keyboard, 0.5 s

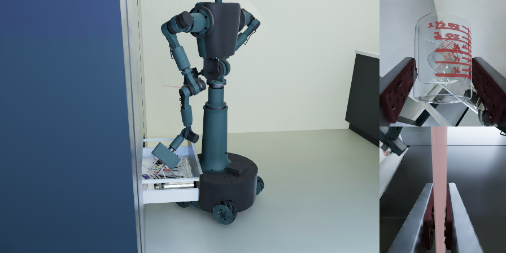R -43 524 2186, -32 0 -95, 1 -100 0, 5. L -197 864 1651, -60 62 -50, 75 65 -10, 41. Base. Camera 943, 0 34 94, 100 0 0

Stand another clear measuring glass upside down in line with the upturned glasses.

R> x2 L> a20 f6 w2 k21 e25 l27 x6
